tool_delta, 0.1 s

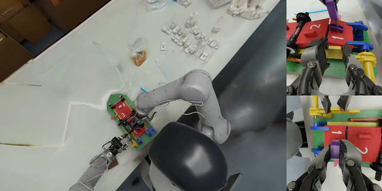R -45 1016 100, -25 84 -49, -64 24 73, 14. L -96 1062 39, 70 20 68, 70 -1 -72, 24. Camera 1186, 0 95 30, 100 0 0

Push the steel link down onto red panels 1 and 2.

R495505506500500501486 L500500500500500500497
